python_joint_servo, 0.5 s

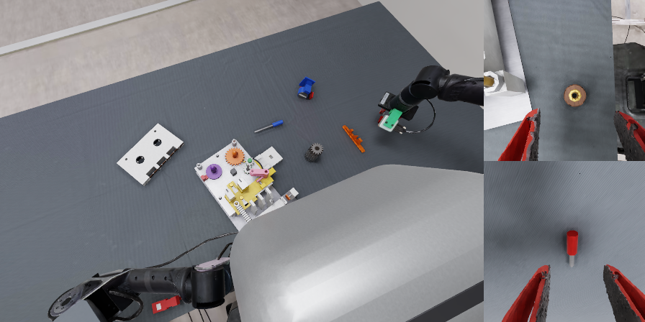R joints 21 103 -79 -25 -69 -91, 387 -586 64, 15 -22 -96, 83 56 0, 37. L joints 3 146 -25 53 82 -20, 145 39 76, -2 -52 -85, -100 3 1, 51. Camera 169 76 773, 34 -15 -93, -40 -91 0
right.servo_j([0.360, 1.806, -1.381, -0.439, -1.206, -1.596])
right.gripper.move(0.037)
left.servo_j([0.060, 2.543, -0.437, 0.918, 1.433, -0.351])
left.gripper.move(0.051)

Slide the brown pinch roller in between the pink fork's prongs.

right.gripper.move(0.038)
left.servo_j([0.119, 2.524, -0.454, 0.965, 1.439, -0.313])
left.gripper.move(0.052)
